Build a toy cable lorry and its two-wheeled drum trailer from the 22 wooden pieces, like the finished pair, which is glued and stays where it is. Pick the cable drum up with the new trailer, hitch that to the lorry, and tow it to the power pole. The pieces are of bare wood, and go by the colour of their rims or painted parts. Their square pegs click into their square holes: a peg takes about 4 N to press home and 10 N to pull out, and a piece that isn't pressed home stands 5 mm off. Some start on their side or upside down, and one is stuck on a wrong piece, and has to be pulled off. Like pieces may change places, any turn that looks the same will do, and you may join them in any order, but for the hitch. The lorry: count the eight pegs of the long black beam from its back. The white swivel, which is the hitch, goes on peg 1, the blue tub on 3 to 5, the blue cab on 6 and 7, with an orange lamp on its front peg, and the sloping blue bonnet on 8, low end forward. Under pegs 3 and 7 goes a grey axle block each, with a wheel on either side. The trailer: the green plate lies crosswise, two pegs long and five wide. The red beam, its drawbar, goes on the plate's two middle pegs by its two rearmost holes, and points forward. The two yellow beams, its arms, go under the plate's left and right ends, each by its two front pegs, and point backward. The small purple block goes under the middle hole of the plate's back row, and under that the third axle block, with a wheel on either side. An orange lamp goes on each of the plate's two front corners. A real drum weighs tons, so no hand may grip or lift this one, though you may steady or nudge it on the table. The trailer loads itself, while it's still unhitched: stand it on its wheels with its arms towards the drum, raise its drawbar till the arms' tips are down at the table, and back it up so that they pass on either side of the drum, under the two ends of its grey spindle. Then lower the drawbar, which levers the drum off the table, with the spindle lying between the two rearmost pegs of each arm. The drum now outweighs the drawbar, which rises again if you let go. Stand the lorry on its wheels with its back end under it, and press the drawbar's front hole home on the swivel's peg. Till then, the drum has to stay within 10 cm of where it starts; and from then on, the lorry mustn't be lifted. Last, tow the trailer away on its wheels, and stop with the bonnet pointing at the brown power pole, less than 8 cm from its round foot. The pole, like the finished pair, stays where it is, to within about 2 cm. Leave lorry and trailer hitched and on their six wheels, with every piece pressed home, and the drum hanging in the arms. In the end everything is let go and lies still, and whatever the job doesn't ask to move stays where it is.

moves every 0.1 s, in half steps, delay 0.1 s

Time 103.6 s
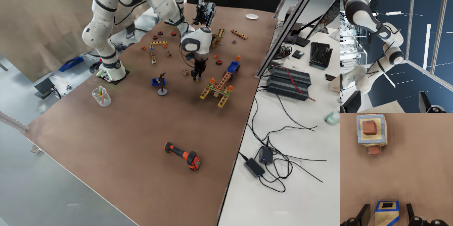C556 R548688460501600500575500566052e452552467 L546622580445452432529412538080e566546670

R498502501500500503460
R498502501500500503460
R498502501501500502468
R498502501501500502468
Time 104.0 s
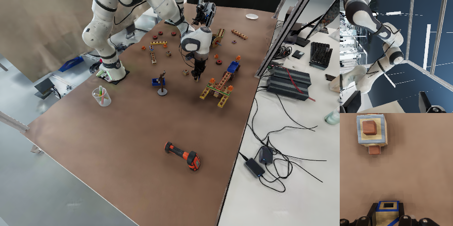C556 R548688460500600500575500566032e452552467 L546622580445452432529412538080e566546670

R498502501501500502468
hold
hold
hold
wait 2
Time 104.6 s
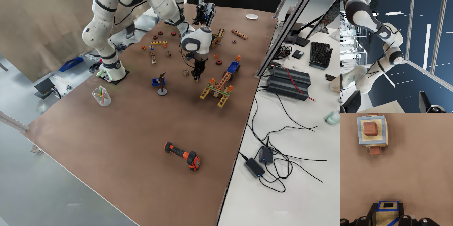C556 R547688460500600500575500566032e452552467 L546622580445452432529412538080e566546670

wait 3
R503484500
R503468500
R498440510499494498490
R493416519499488496490
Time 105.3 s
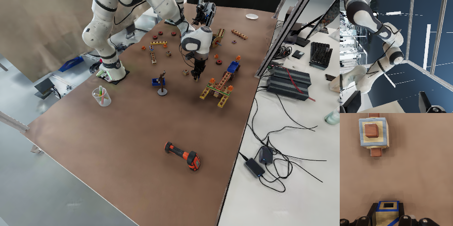C556 R547687460499600500575501566032e450551467 L546622580445452432529412538080e566546670

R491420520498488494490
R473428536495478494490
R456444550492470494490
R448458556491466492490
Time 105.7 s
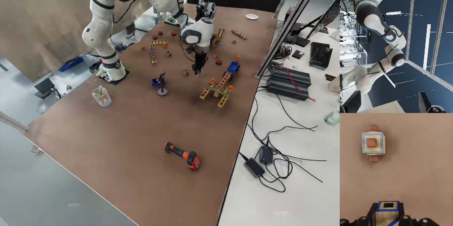C556 R547678465501600500572500570032e447547468 L546622580445452432529412538080e566546670

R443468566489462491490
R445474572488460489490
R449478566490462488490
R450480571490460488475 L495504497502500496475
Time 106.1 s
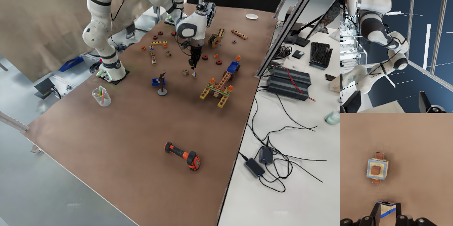C556 R539674477502600495558503581017e440541472 L546622580445452432529412538080e566546670

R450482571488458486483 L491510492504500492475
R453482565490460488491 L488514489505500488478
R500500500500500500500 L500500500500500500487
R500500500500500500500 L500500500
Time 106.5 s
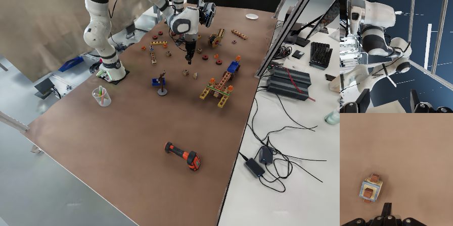C556 R533673486504600492546505589000e436538475 L546622580444453432529412538057e566546670

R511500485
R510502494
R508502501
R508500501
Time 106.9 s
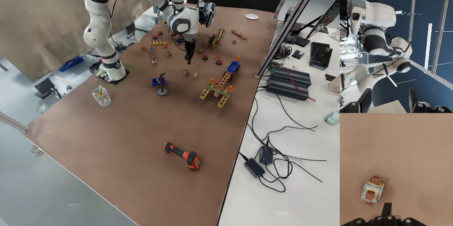C556 R533673485503600492547505588000e436537475 L546622580444453432528412538055e566546670

R520500486502502499540
R532498473504506499540
R548496452508514501540
R558496438510518502540
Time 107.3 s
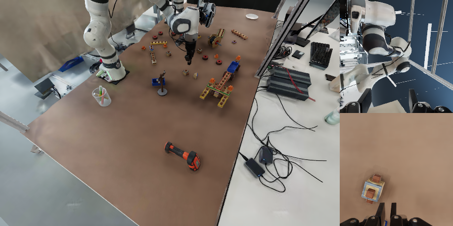C556 R534673483503600492549505587018e437538474 L546622580444452432529412538055e566547670

R560496437510516502532
R556500445508512501522
R549502459508510501513
R541502471508508501500
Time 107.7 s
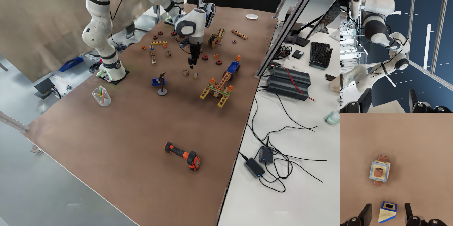C556 R540672474502600496557503582052e440540471 L546622580445452432529412538055e566547670

R535502476507506502500
R530500480506504501500
R525500487
R521508490
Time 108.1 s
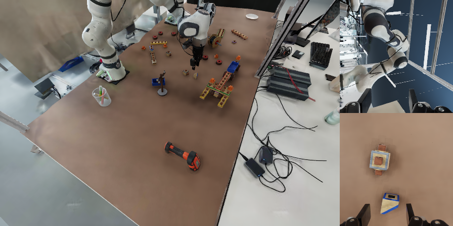C556 R544672470501600498561501579053e442542469 L546622580445452432529412538055e566547670

R516514494
R515518496
R513520494
R515514496
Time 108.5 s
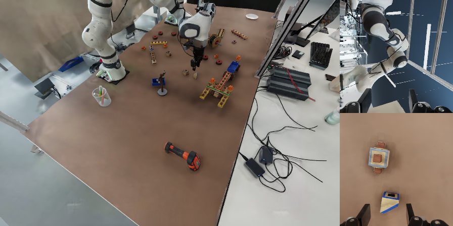C556 R544674470500600498562501579053e443544469 L546622580445452432529412538055e566547670

R515510496
R516504494
R516502494
R516500494
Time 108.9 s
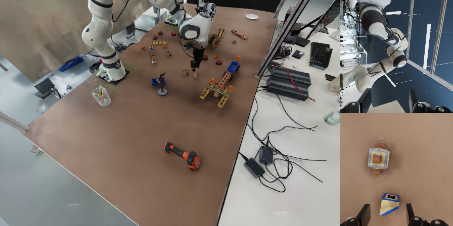C556 R544675470499600498562502579053e444544468 L546622580445452432529412538055e566547670

R515502496
R513502497
R510502497
R509502498
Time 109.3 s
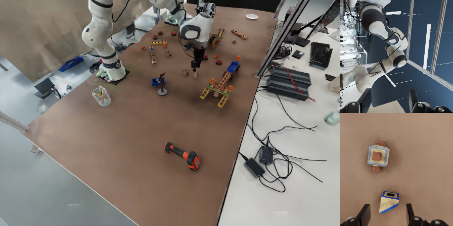C556 R545675469500600499561501579053e444545468 L546622580445452432529412538055e566547670

R506502501
hold
hold
hold
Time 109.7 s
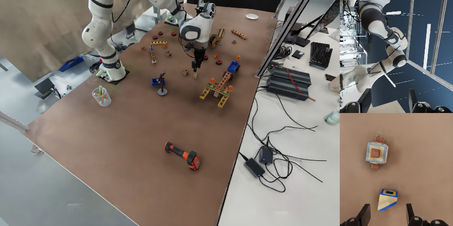C556 R546675469501600499561500579053e445545468 L546622580445452432529412538055e566547670

hold
R498504501501506502500
R497508500501512502500
R497512500501518502500
R497516497500522503500
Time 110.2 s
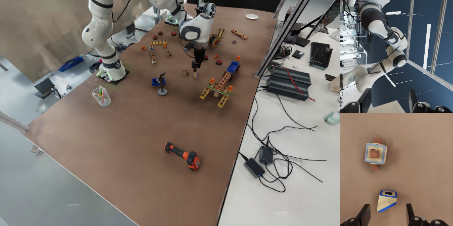C556 R546676469501600500562499579053e445545468 L546622580445452432529412538055e566547670

R499518498498524501500
R500518497498524501500
R502520499498522501500
R500520500498522501500
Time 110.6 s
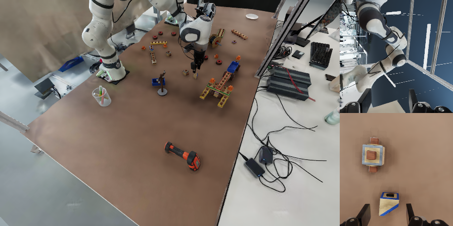C556 R546678469500600501568499573053e446546468 L546622580445452432529412538055e566547670

R501524502497520500500
R503528503497520500500
R503530503497516500500
R501532504497512500500
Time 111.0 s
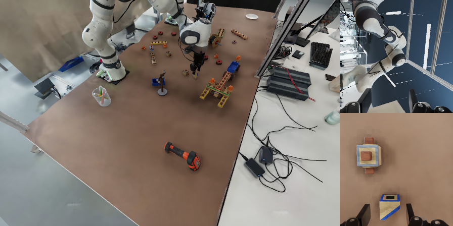C556 R546681468500600501573499568053e448548468 L546622580445452432529412538055e566547670

R503522503497510500500
R501520502497508500500
R501516502497506500500
R501514502497506500500
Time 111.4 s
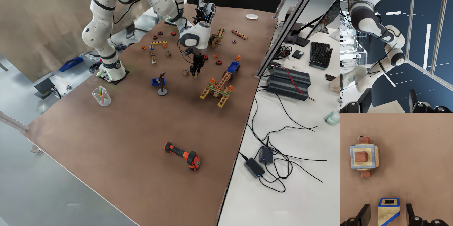C556 R546685468500600501575499566053e449549468 L546622580445452432529412538055e566547670

R503514503497506500500
R503514503497506500500
R501514502497506500500
R501514502497506500500
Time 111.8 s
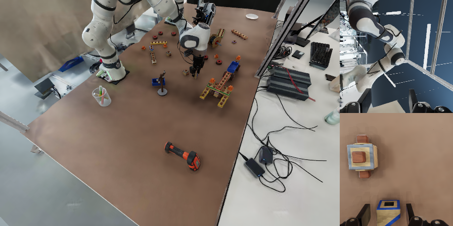C556 R546687468500600502575499566053e450550467 L546622580445452432529412538055e566547670

R501510502496506501500
R501506502496506501500
R503502503496506501500
R501500502496506501500
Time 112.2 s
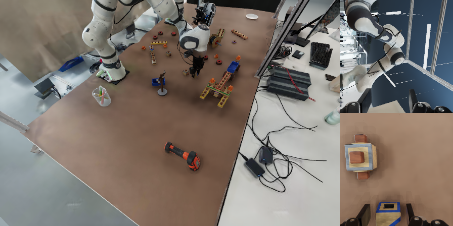C556 R546689468500600502575499566053e451551467 L546622580445452432529412538055e566547670

R501500502496506501500
R500502500497504500460
R499502498498502501460
R499502496498500501460
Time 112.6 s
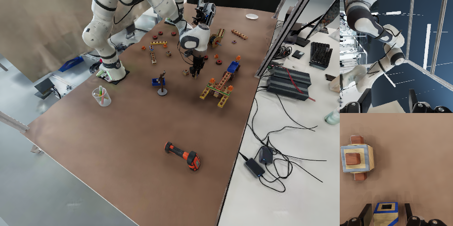C556 R546689469500600501576499564045e451551468 L546622580445452432529412538055e566547670

R499500496498500501460
R499500496498500501468
R499500498498500501468
R497500500498500501468
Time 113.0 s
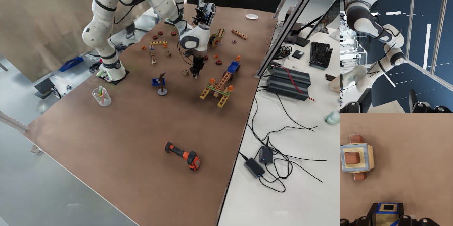C556 R546689469500600500577500564032e451551468 L546622580445452432529412538055e566547670

hold
hold
hold
hold
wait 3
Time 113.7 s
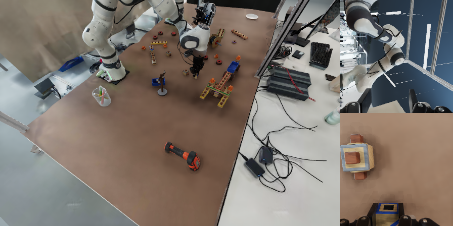C556 R546689469500600500577500564032e451551468 L546622580445452432529412538055e566547670

hold
R500484500
R500466500
R497438505502496499490
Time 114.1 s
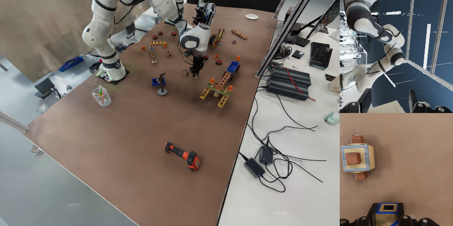C556 R546689469499600500577501564032e451551468 L546622580445452432529412538055e566547670

R492412512500492497490
R489414515500490497490
R479408528500484497490
R468408537500478497490
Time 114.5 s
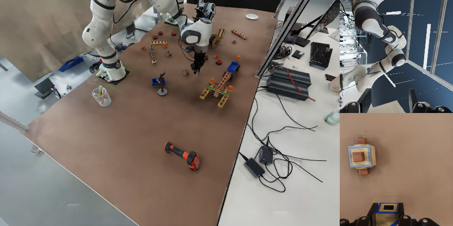C556 R547680469500600499576501565032e448548469 L546622580445452432529412538055e566547670

R459408545501472494490
R448420556501466494490
R437432568498462494490
R432446572498460494490
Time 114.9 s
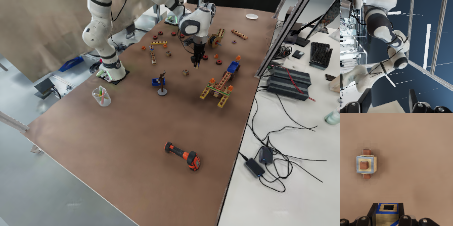C556 R545668477502600498567500574032e441541471 L546622580445452432529412538055e566547670

R429464577496460495490 L496506498503500495500
R429474580496458493490 L491512495505502491500
R433482579498460491490 L488516492507502489500
R435488581497458490490 L478522490509504482500
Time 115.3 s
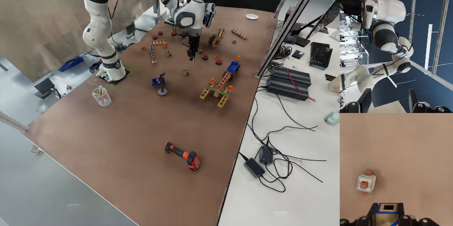C556 R536664490503600496553502584032e434536475 L546624579444454431528411537055e566547669

R437488581497458490490 L470528489510508478500
R439490580497458490490 L461532488512510474500
R440488581498458488490 L453536487513514468500
R442488580498460488490 L449540488513516466500
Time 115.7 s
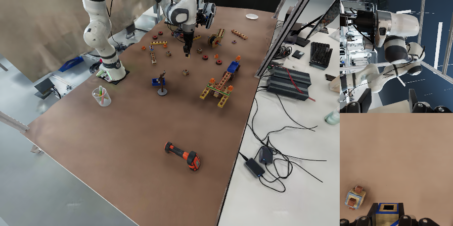C556 R530665501505600495540503592032e430534478 L544628577441461429523408532055e565546669

R440488578497460490490 L445542491513518463500
R440488578495460488490 L445546491512522461500
R442488580497458490490 L444548492512524461500
R442488580497460490490 L447550492512524461500
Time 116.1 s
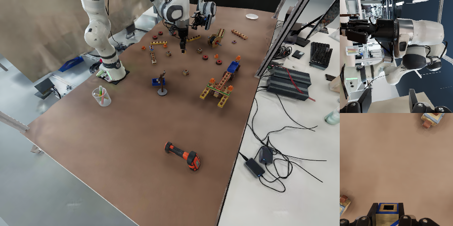C556 R522664514508599493523505597032e426532481 L538635573432475431511403523055e562545667

R445488580497460490490 L447552492512526464500
R445488580495458491490 L447552492512526464500
R445488580495460491490 L448552491511528467500
R445490580495460491490 L450552490510530468500
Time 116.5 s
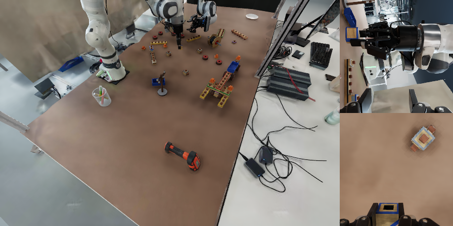C556 R515664527512599491506508599032e423531484 L532643570423491437498401517055e558544664

R443490582495460491490 L450554490511532470500
R445490580496462493490 L453556490511532473500
R445490580496464493490 L449560488511534475500
R448490575496466493490 L449560485510532478500
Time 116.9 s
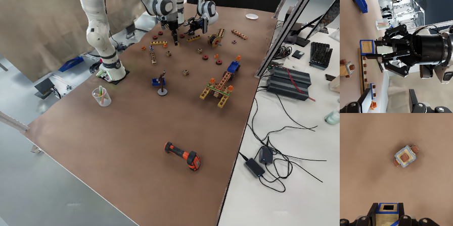C556 R507664542516598490486513598032e421531487 L524650567415506448486402512055e555545660

R453492565495470494490 L452558486507530481500
R458492553496474495490 L452548486507522486500
R464494541497480497490 L455538490505516491500
R470496530496484498490 L461530494502512493500
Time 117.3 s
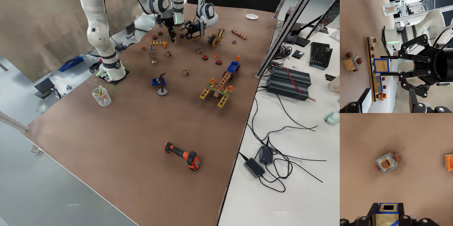C556 R502663551520598490474515595032e420530489 L518655564411512456481402511055e554547656

R477496522496486498490 L466522497502510493500
R480496519497488500490 L472518497502508496500
R483496520499490498490 L476516499502506496500
R484496518499490498490 L477514498502506496500
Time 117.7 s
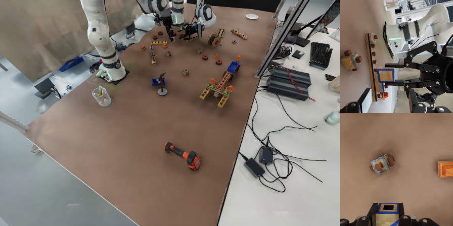C556 R499663554521597489468517593032e420530490 L514657563410514459480403511055e553548654

R486496517499492498490 L477514498
R484496518499492498490 L478514495
R487496516500494500490 L481512495
R490496513 L486512496
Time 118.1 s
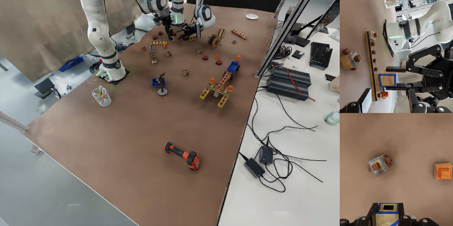C556 R498663556522597489465518592032e419530491 L511658562409515460480403511055e552548654

R492498509 L490510498
R494498508 L494510499
R495498507 L494510499
R495498507 L496508498
R495498507 L496508498
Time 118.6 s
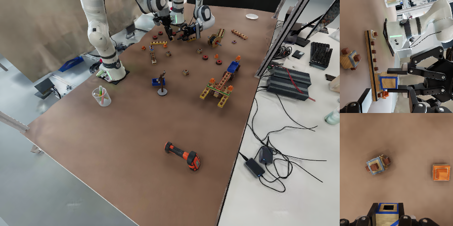C556 R497663557522597489465518592032e419530491 L510659562409515461479403511055e552549653

R497498503 L497506500
hold
hold
hold
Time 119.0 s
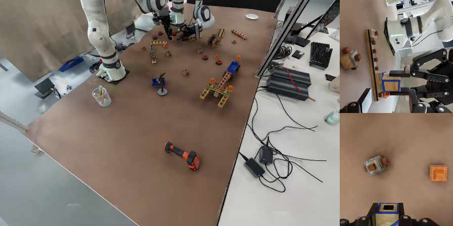C556 R497663558522597489464518591032e419530491 L509659562409516461479403510055e551549653

hold
hold
hold
hold
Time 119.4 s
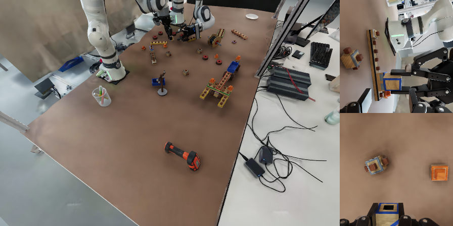C556 R497663557522597489464518592032e419530491 L510660562409516461479403510055e551549652

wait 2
L487498497
L475500492
L463502487
L455506483
L464508488
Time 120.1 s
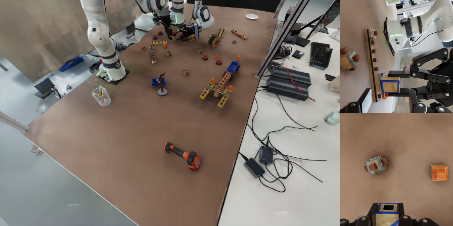C556 R497663557522597489464518592032e419530491 L507659561409515461479403510055e550549652

L467510489
L473510489
L477510488
L480508488
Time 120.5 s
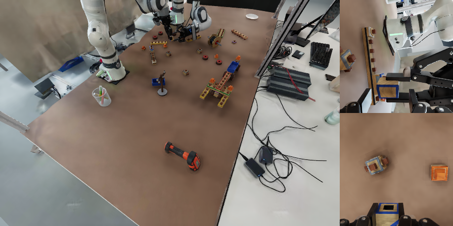C556 R497663557522597489464518591032e419530491 L502660559409515461479403510055e549549650

L481508490
L483508488
L481508490
L484506490
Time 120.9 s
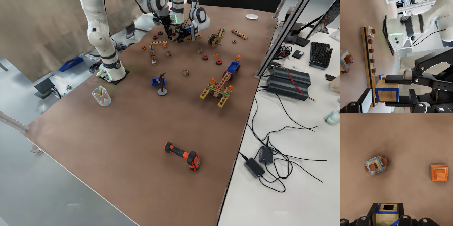C556 R497663557522597489464518591032e419530491 L499660558409515461479403509055e548550650

L485506492
L488506492
L492506494
L495506494
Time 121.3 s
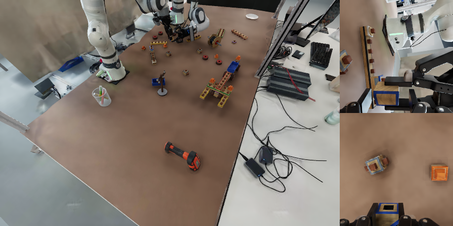C556 R497663557522597489464518591032e419530491 L497661558409515462480403509055e547550649

L495506494
L496504495
L496502495
hold
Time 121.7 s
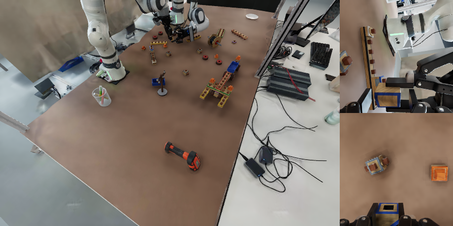C556 R497663557522597489464518592032e419530491 L497661557409516461479403510055e547550649

hold
L504498499
L504498502
L504500502
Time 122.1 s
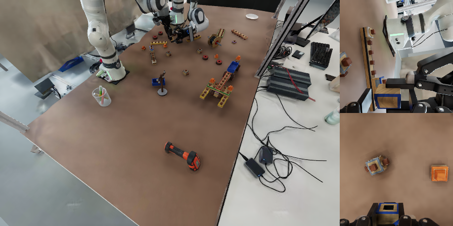C556 R497663557522597489464518591032e419530491 L496661557409516461478403511055e548551649

hold
hold
L497500503500502500460
L497500503500502500460
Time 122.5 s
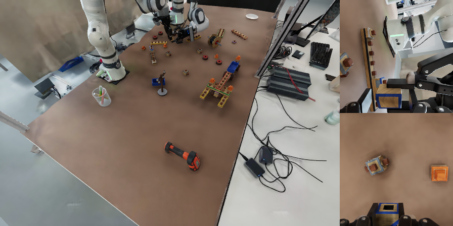C556 R497663557522597489464518591032e419530491 L497661556409516461479403511053e548551649

L498500501500502500460
L500500503500502500460
L500500503500502500467
L500498503500502500469
